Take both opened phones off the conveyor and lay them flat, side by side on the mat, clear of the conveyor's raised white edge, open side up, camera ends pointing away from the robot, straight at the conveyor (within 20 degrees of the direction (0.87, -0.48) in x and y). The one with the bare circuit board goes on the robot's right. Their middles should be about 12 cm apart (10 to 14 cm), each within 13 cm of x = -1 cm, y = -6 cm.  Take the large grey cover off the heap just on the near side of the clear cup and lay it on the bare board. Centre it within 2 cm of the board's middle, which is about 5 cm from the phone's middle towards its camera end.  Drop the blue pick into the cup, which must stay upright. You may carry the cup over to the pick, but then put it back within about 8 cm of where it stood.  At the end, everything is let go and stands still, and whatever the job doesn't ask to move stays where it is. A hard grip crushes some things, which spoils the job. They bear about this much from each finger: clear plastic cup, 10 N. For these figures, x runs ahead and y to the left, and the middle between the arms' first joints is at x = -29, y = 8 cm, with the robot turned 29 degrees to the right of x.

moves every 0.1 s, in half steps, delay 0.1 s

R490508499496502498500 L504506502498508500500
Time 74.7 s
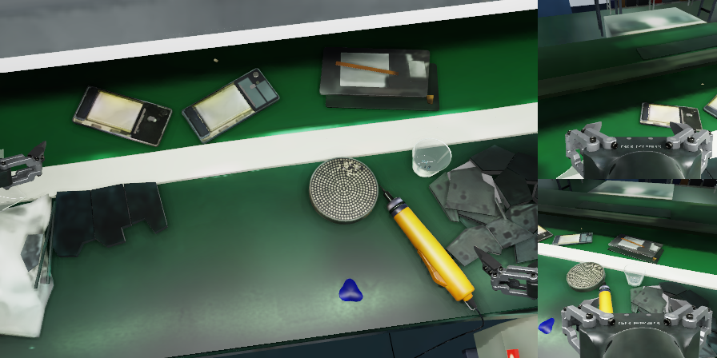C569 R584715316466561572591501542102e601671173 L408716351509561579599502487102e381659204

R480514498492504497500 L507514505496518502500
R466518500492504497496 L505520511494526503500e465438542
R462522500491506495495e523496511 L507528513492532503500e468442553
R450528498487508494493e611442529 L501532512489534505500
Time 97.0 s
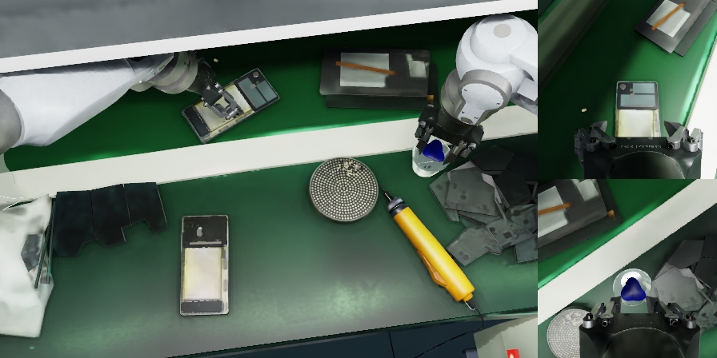C569 R569737352500600500590500456037e633637292 L486748385536590525557500418087e423627301

R502504500 Le509492505
R502502498
R500500500 L500500500
L500500500
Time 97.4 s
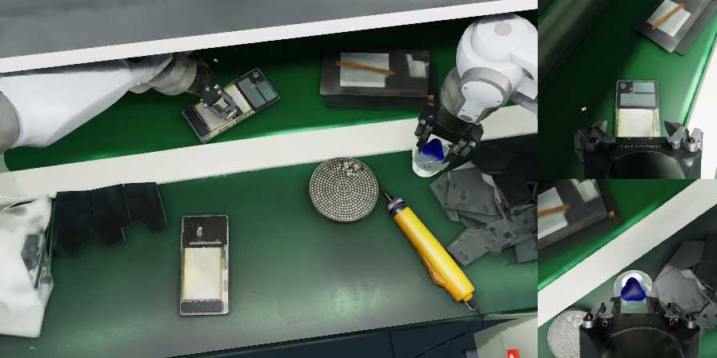C569 R569738352500600499589500455037e633638292 L486748385536590525557500418087e423627301

hold
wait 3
Le483524490
Le470548480
Le467562474
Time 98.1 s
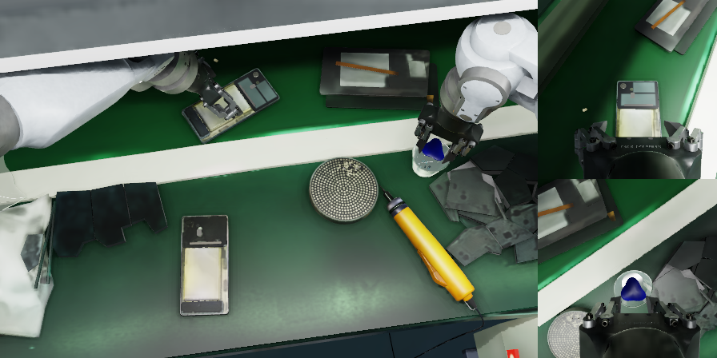C569 R569738352500600499590500455037e633638292 L486748385536590525556501417087e422630300

Le471568472
L496500502e473574469
L486504498e477566471
L484502502
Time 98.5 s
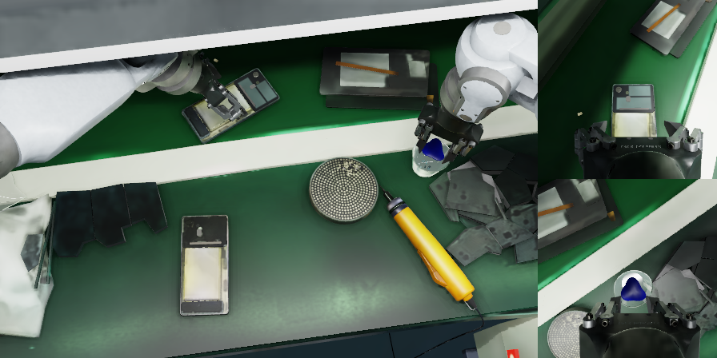C569 R569738352500600499590500455037e633638292 L488748384537589525556500417087e418640297

L481500506
L487500505
L490502501
L492500503
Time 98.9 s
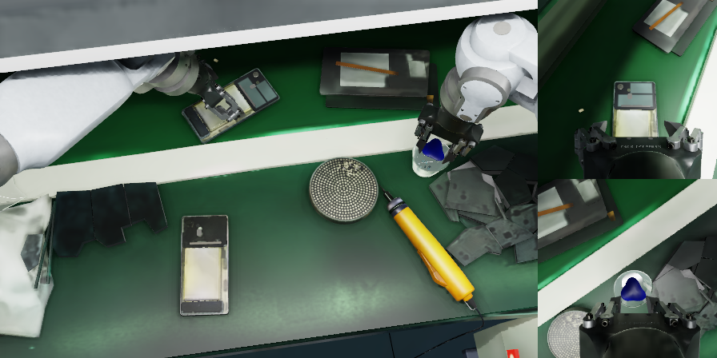C569 R569738352500600499590500455037e633638292 L487748384537590525557500418087e416643295

L496498504
hold
hold
hold
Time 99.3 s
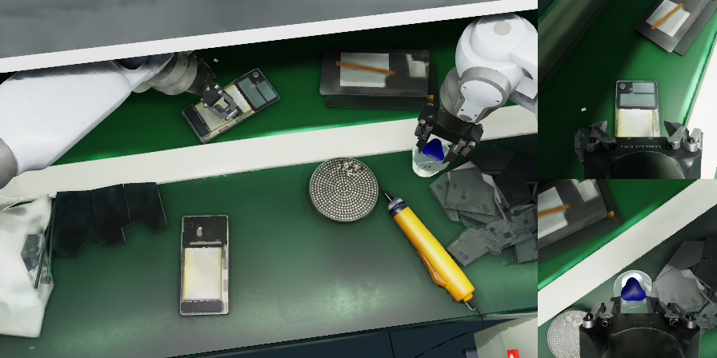C569 R569738352500600499590500455037e633638292 L486748385536590525557500418087e416644294

hold
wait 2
R500508500 L504514498
R502518500 L510526497
R500514498500500502514 L512532497
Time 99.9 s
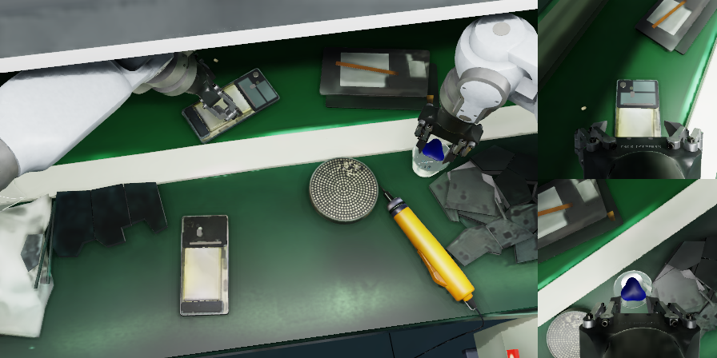C569 R569739352500600499590500456037e632638292 L486750385536590525557500418087e416645295

R500506498500500500513 L510530499e523496513
R500498500500502500510 L500524502e518488514
R500496500e503510494 L498516504
R519496490500496500508e515508478 L499504506
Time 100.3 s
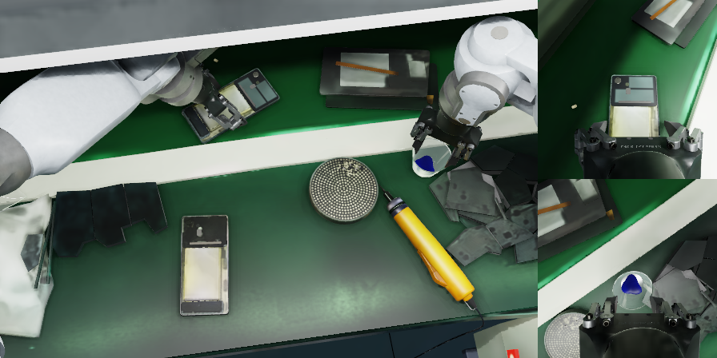C569 R569740352500600499589500455049e633639292 L487755384536590525557500418087e419646296

R537500478502490500508 L504500502
R556502468500488500518 L504500500500502500475
R561500463500484502514 L504500500500502500475e511482511
R552500470500488500509 L504500500500502500482e511478511
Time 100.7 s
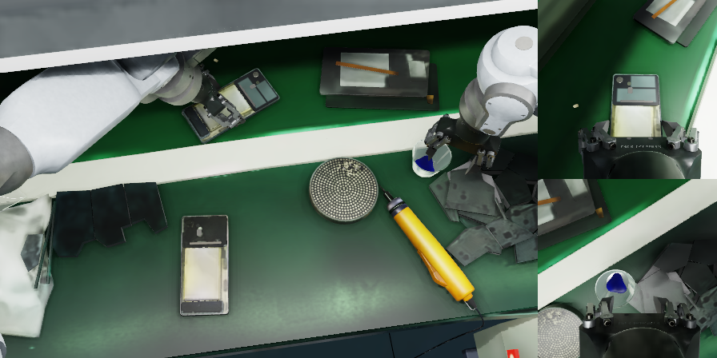C569 R577739348500600500593500462063e637638286 L487756384536590525557500418079e420645296

R546508471500490500513 L500500500500502502486
R535512476500490500511 L502500500500500500486
R537514474500492500508 L502500500500500500486
R522508482500494500500
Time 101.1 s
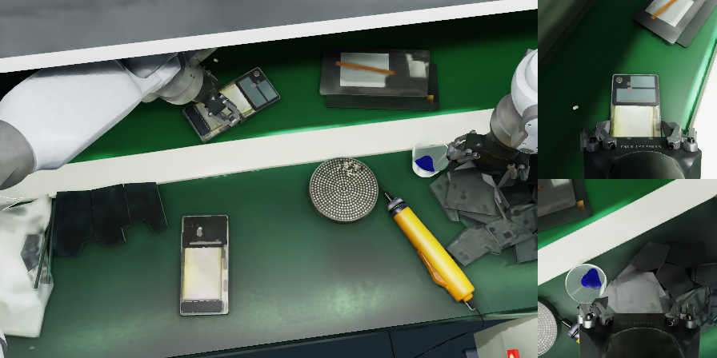C569 R586741343500600500595500470078e642636279 L487756385536590525557500417077e421643297

R511514489 Le509480509
R500518496 Le509478509
R498520498500498502500
R500516500
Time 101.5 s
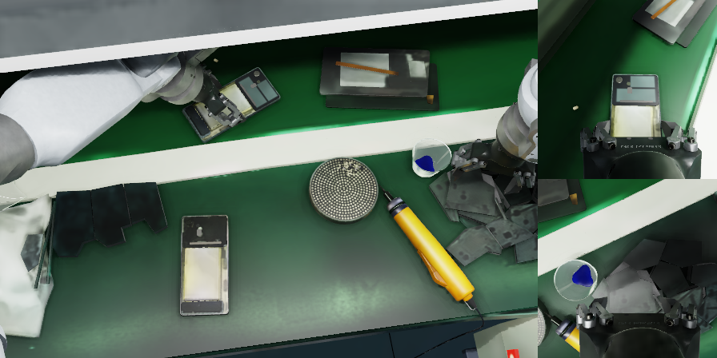C569 R588744341500600500596500472079e643636277 L487756385536590525556500417077e422641298

R500514498
R498512498
R498512500
R500512500 Le509482507
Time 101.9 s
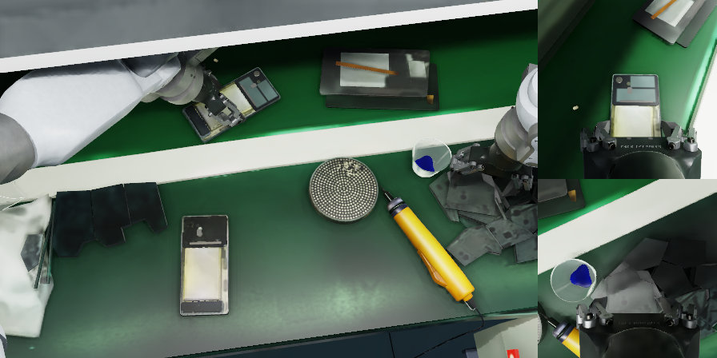C569 R588746341500600500596500473079e643637277 L487756385536590525556500417077e422640299

R500510500 Le509480509
R500506500
hold
hold
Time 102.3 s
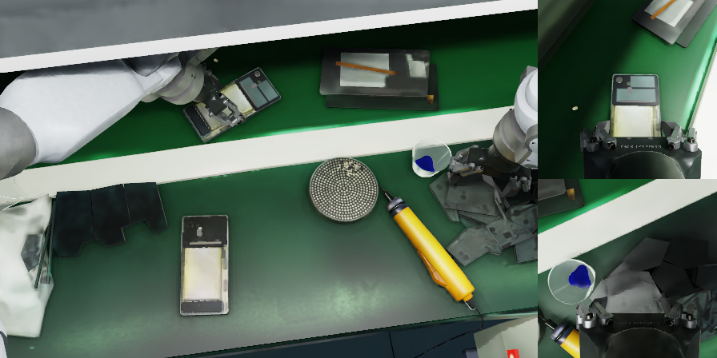C569 R588748341500600500596500473079e643637277 L488756385536590525556500417077e423638299

hold
R500504500
R500510500
R500510500
R500510500
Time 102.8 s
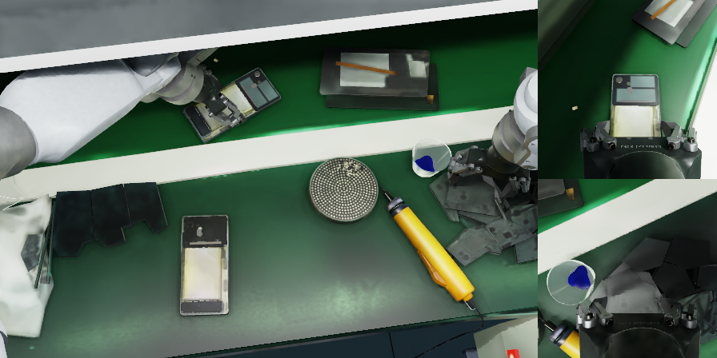C569 R588749341500600500596500472079e643638277 L488756384536590525556500417077e423638300

R500510500
R500510498
R500508500
R500508500
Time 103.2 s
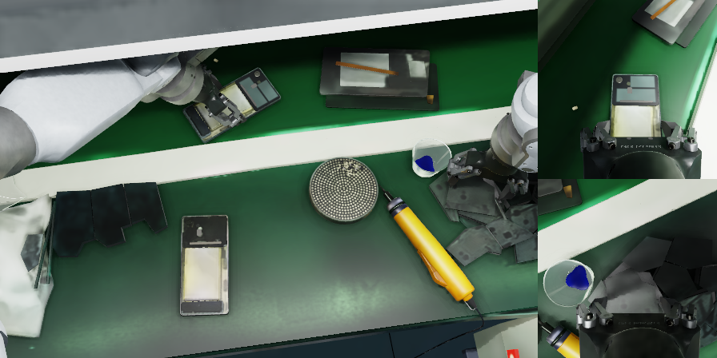C569 R588751341500600500596500472079e642638278 L488756384536590525556500417077e423638300

R500508500
R500508500
R500506500
R500500500
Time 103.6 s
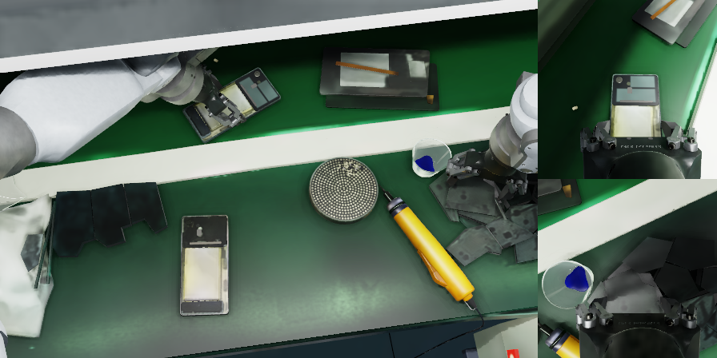C569 R588751341500600500596500472080e642639278 L487756384536590525556500417077e423638300

hold
R500498500
R500496498
hold
R500496500
R500492500
R500492500500500500474 L499476508503500494490
R500496500500500500474 L498452516505500491490
R498498500500500500482 L503442490505484493490
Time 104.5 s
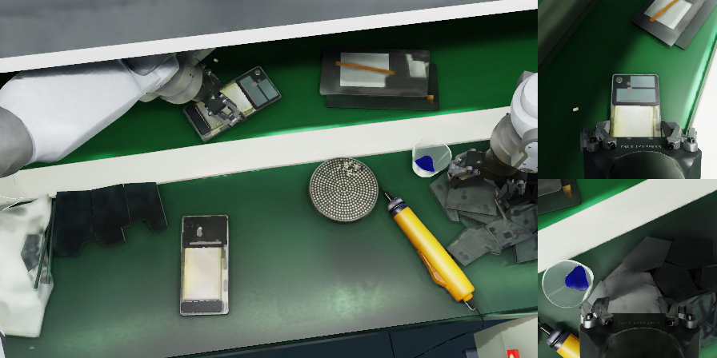C569 R588751341500600500596500472070e642638278 L487753385538589526556500417077e421637299

R498498500500500500488 L517446460503472494490
R498498500500500500488 L532470447497486494490e467466486
R498498500500500500488 L537482444496488496490e483468494
L519486444500476504490
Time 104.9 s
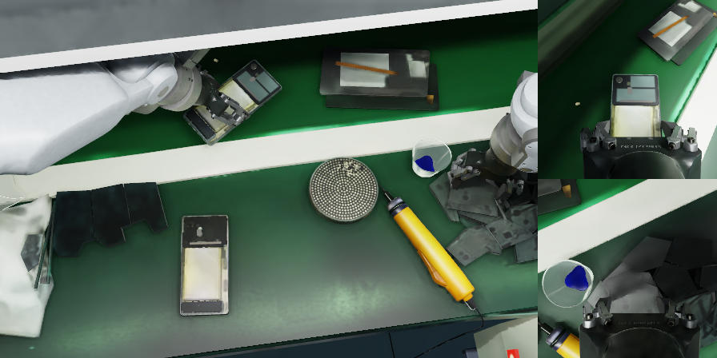C569 R588751341500600500596500472067e642638278 L488745381536587533569499427077e412632295

L525492426496478502490
R496498498 L539494422496484498490e483488490
R493498493 L531496425498480498490e491482495
R489496489 L525498422500480500490
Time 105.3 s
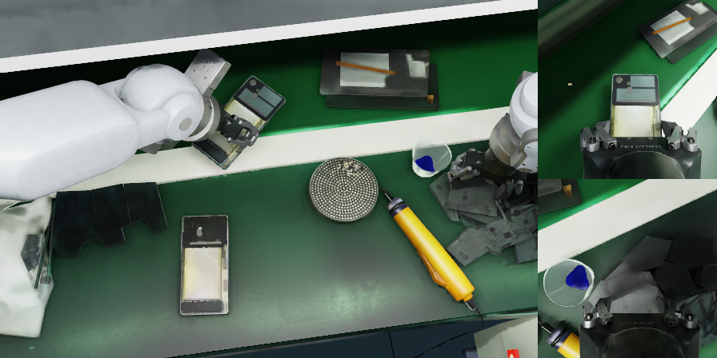C569 R588750341500600500596500472067e642638278 L491743369528588538581500441077e408630293

R495498491 L521500444498488500490
R495490491 L525500445498488498490
R493480489e507484495 L523498442500482500490e504500502
R489472489e507482495 L532502419496480500490e507504505
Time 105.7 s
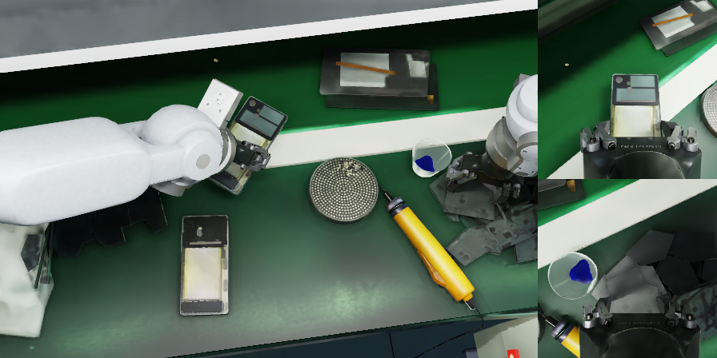C569 R586749339500600500596500472067e643638278 L494743358522588542588501452077e407630292

R497480494 L525500445498490500490
R495474491 L527500445498488498490
R491462489 L523500438498480498490
R487452490 L536502418496482498490
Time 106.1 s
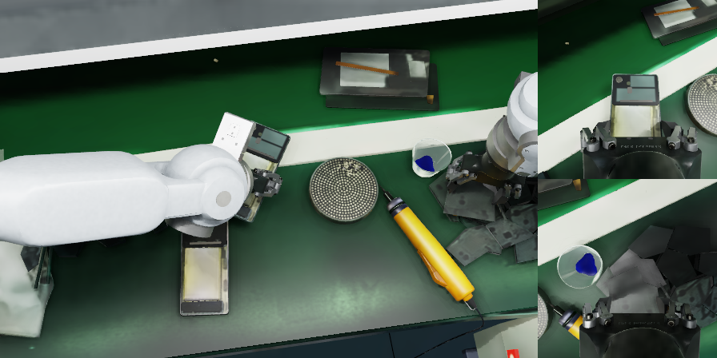C569 R584744337500600499596500472067e643635277 L497744346515589543593502464077e408632292

R491468495 L527498445498490498490
R479482493 L526498449498488498490
R461486489 L523498442500478498490
R447484490 L536502420496480498490
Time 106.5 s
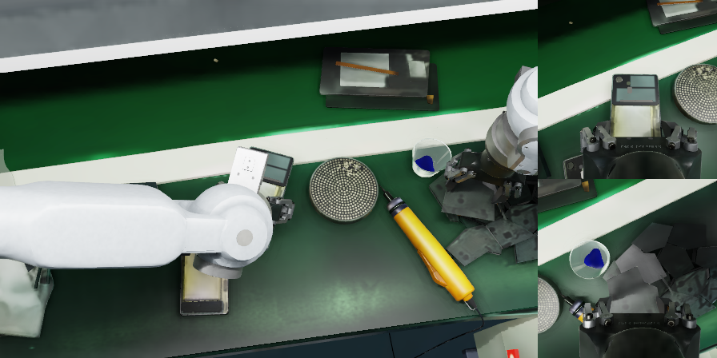C569 R581738335500600500596499471067e644634276 L500744335509589545597502477077e411637293

R464488494 L527500443496488498490
R462496496 L524500450498486498490
R450500494 L521502442500480498490
R435502490 L533504421496480496490
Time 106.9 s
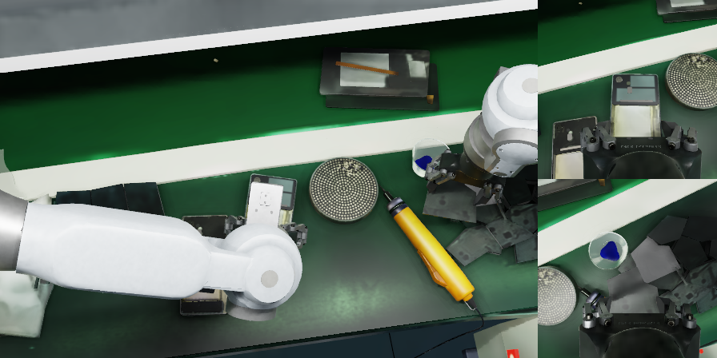C569 R573736334500600500596500471067e641635280 L503745324503589545600501491077e416643295

R435502488 L524516446498482498490
R441504487 L517526474498486498490e540508517
R449504488 L507528489500488498490e534496516
R465504490 L502518498502492500490
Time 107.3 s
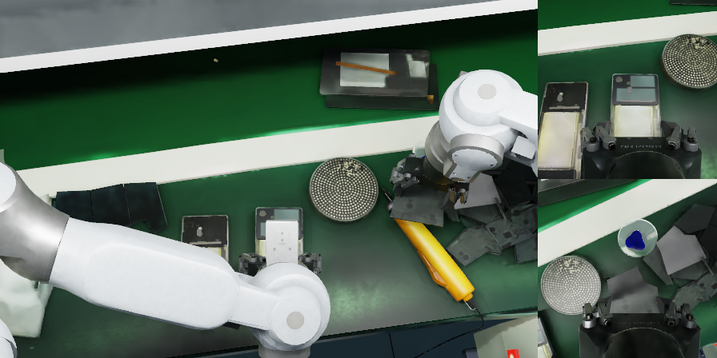C569 R560736332500600500596500472067e637638287 L507749313499590543600500503077e423648297

R471504493 L502514500
R475504493 L502512502
R477504493 L504510502e513488510
R483504494 L504506500e515484512
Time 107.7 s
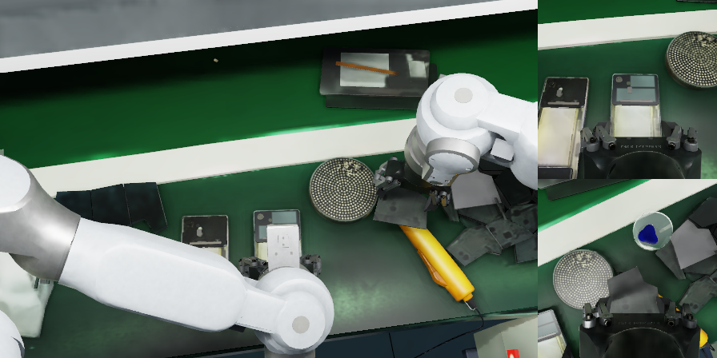C569 R555736331500600500596500472067e633639291 L507751313497590543600500506077e426648298

R487502494 L504502504
R487502494 L502504502
R489502495 L504504500500498498490
R489504495 L504506500
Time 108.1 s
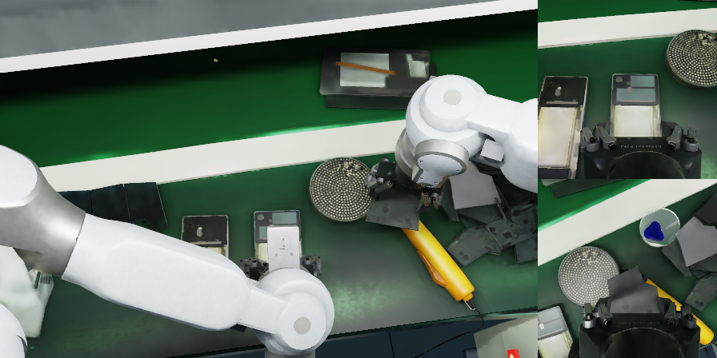C569 R552736331500600500596500472067e632640292 L507752313497590543600500506077e428646299

R489504495 L504506500e509494505
R492504497 L504504502e511490507
R498502498 L504500504
L504498502
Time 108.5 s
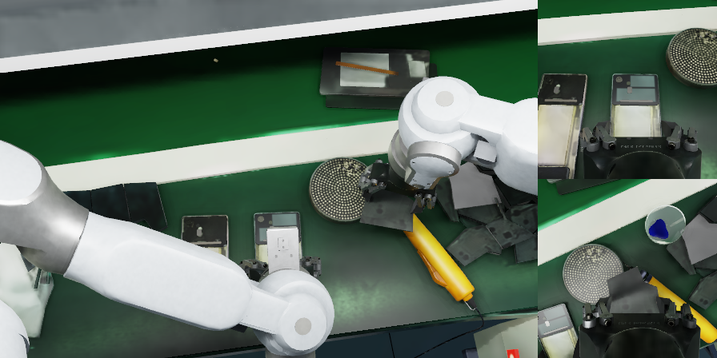C569 R550737330500600500596500472067e631641294 L507753313497590543600500506077e428646300

L504498500
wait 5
L500500500500500500514
L500500500500500500514
L500500500500500500512
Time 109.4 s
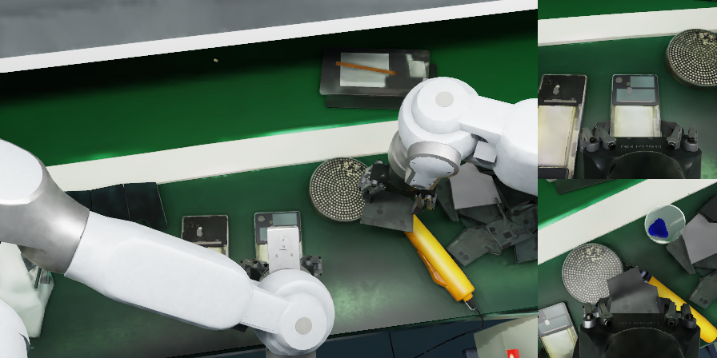C569 R550737330500600500596500472067e631641294 L507753313497590543600500506082e429645300

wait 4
L500500500
L500498500
L500486500
L500474500
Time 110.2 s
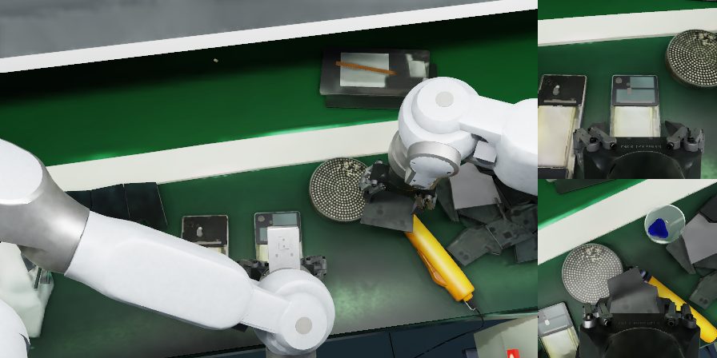C569 R550737330500600500596500472067e630641294 L507753313497590543600500507090e428645300

R474504495 L482456498
R449506492 L460446495
R457504493 L470464495e478454501
R459504493 L464476494e474454497
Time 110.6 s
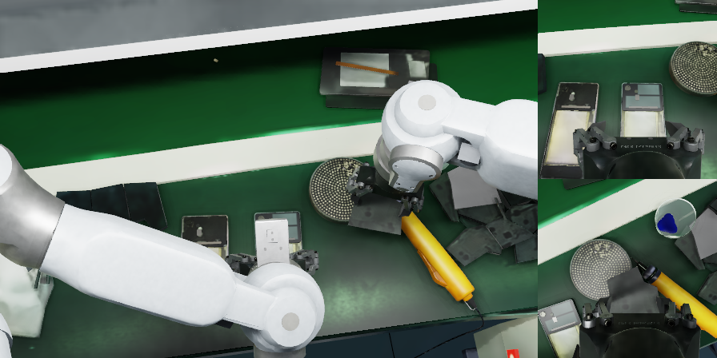C569 R544737329500600500596500472067e627643297 L503744313497590544600500507090e423639299

R447506492 L442476497
R435506488 L432476496
R437506491 L436478493
R436508493 L432478494e441452469
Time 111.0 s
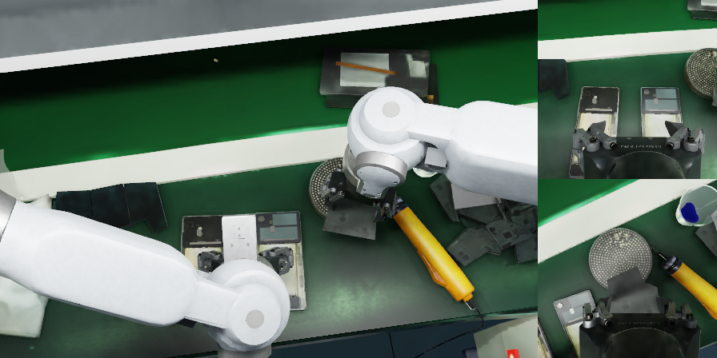C569 R534738327500600499596500472067e620646302 L493739313498590544600499507090e414630296

R437508491 L432480496e446450465
R439506491 L432480496
R435506490 L430478494
R436506493 L434478496
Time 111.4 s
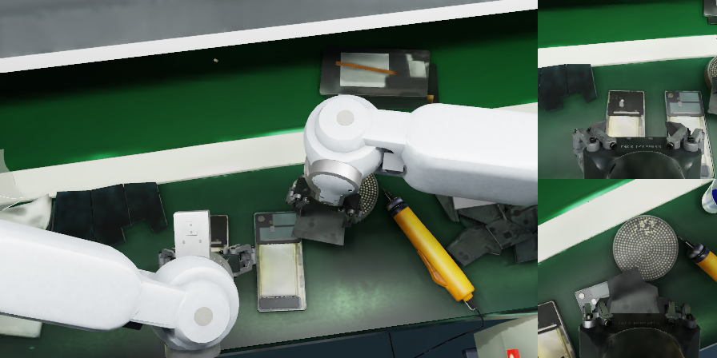C569 R522740325500600499596500472067e610649308 L479735313498590544600499507090e402621288

R440512493 L442466495
R442518493 L446456494
R449518492 L455456493
R468532494 L463454492
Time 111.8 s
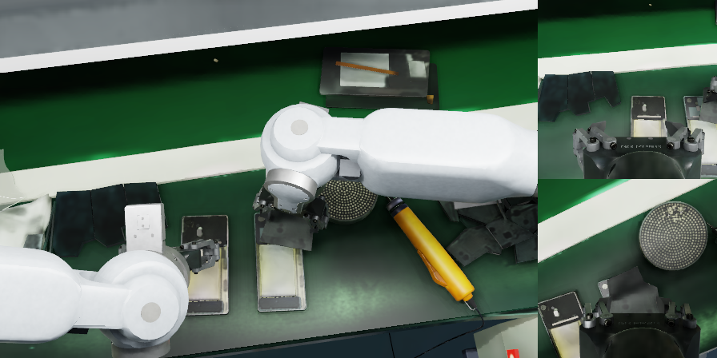C569 R510742324500600499596500472067e600653312 L468728312497590544600500506090e390614276

R486548500 L469448492
R496544500 L482466496
R498530500 L494490497
R496512502
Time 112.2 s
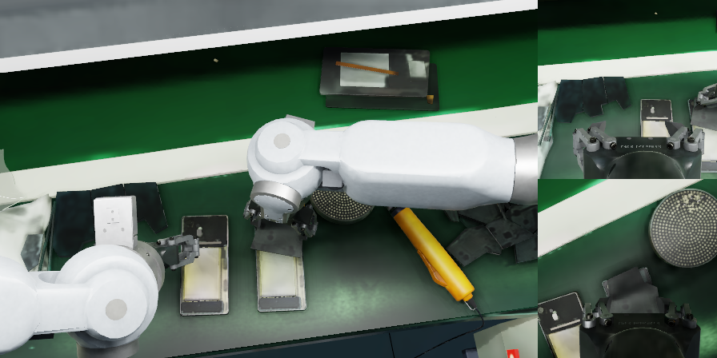C569 R507750323500600499596500472067e596656312 L463720312498590544600500506090e384609267

R498504500
R496500502502498500521
R496500502502498500521
R496498500500500502517e500508496
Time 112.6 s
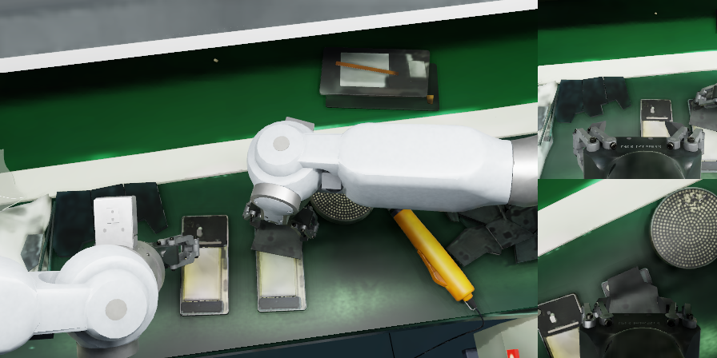C569 R507751323501600500596499472075e595657312 L463720312498590544600500506090e384609266

R496498502500500502506e500508496
hold
hold
hold
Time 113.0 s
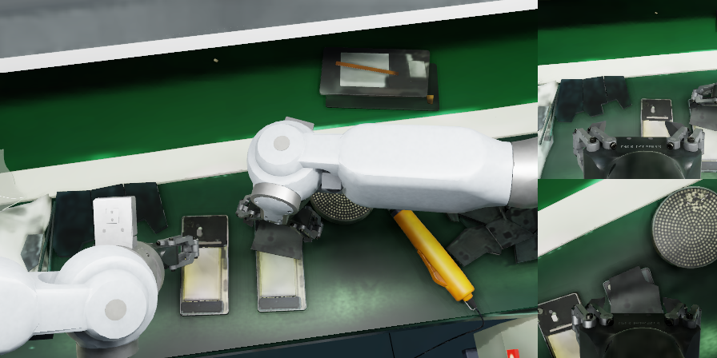C569 R507751323500600500596500472087e596657312 L463720311498590544600500506090e384609266

hold
R500498500
R500496500
R500484500
R500474498
R502452500
R508436499502500502500
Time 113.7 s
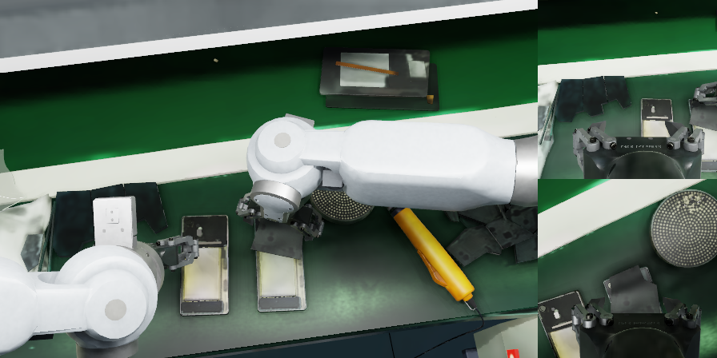C569 R507747323500600499596500472087e597656312 L463720311497590544600500506090e384609266

R521436494505500509500
R532450488505500511500
R532464486501500510500
R521470490501500508500
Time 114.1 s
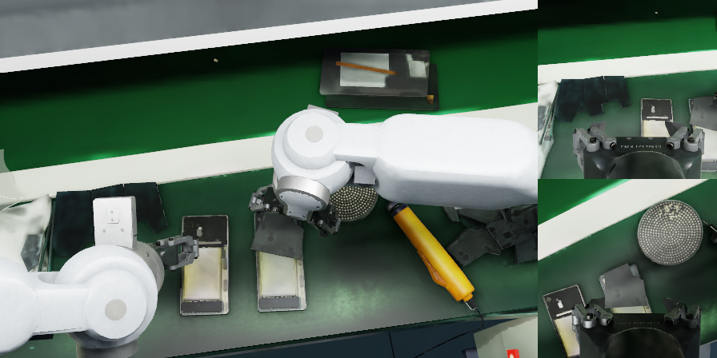C569 R512737321496600501596505472087e605652310 L463720311497590544600500506090e384609266

R513482495
R509484495502500504500
R511484495
R513484495502500504500
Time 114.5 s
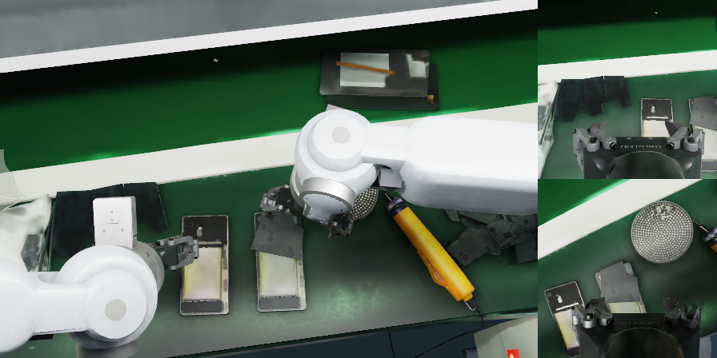C569 R515733320492600502596508472087e611650307 L463720311497590544600500506090e384609266

R509486495
R508488497502500504500
R506490497
R506490497502500504500
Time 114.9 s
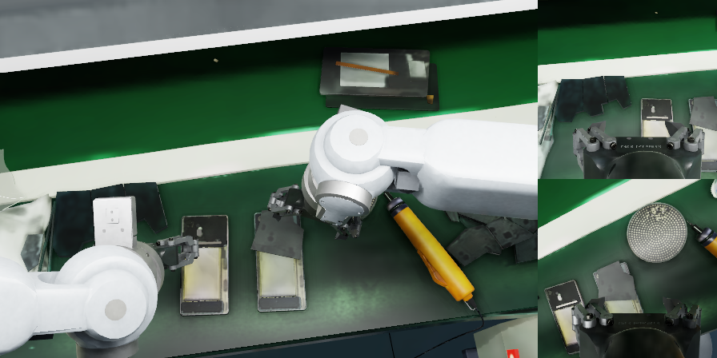C569 R517731319490600503596510472087e615649305 L463720311497590544600500506090e384609266

R506490497
R506492499
R500496498
hold
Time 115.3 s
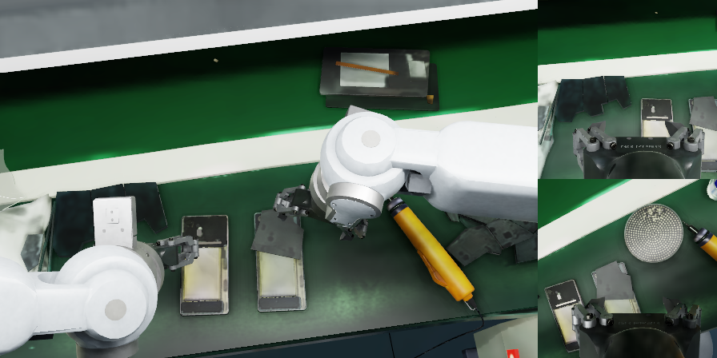C569 R519730319489599503595511473087e617648304 L463720311497590544600500506090e384609266

hold
hold
hold
hold
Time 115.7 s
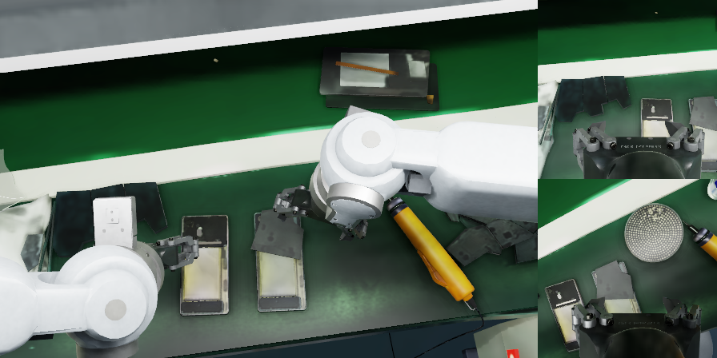C569 R519730319489599503596511473087e617648304 L463720311497590544600500506090e384609266

hold
hold
hold
hold
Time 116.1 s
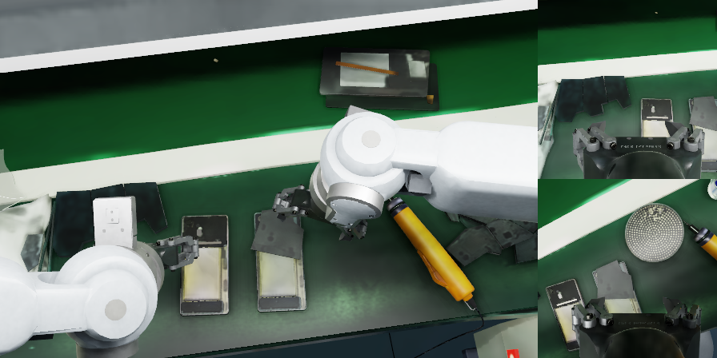C569 R519730319489599503595512473087e617648304 L463720311497590544600500506090e384609266

hold
hold
hold
hold
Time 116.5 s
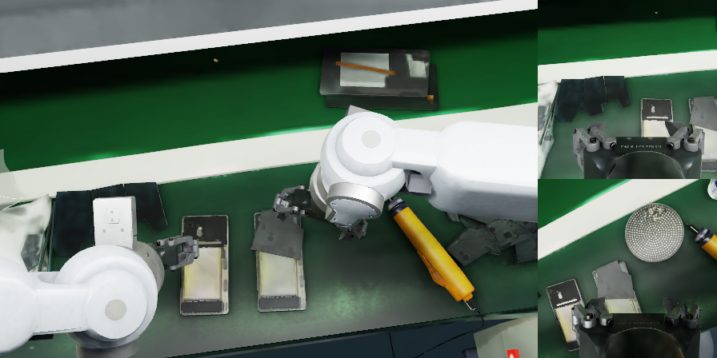C569 R519730319489599503595512473087e617648304 L463720311497590544600500506090e384609266

done
